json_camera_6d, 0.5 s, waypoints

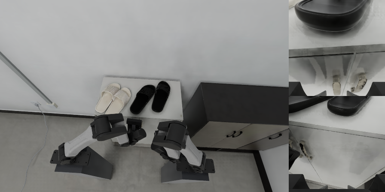R 101 270 975, -13 -45 88, 99 -12 8, 38. L -65 219 1061, 9 -48 87, 99 13 -3, 40. Camera 908, 2 -52 -85
{"right": {"position": [0.101, 0.270, 0.975], "rotation": [-0.069, -0.885, -0.460, 0.989, -0.120, 0.084], "gripper": 0.038}, "left": {"position": [-0.065, 0.219, 1.061], "rotation": [0.096, -0.868, -0.487, 0.991, 0.129, -0.034], "gripper": 0.040}}

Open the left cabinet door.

{"right": {"position": [0.101, 0.270, 0.975], "rotation": [-0.069, -0.885, -0.460, 0.989, -0.120, 0.083], "gripper": 0.040}, "left": {"position": [-0.065, 0.229, 1.054], "rotation": [0.118, -0.872, -0.476, 0.985, 0.163, -0.054], "gripper": 0.000}}
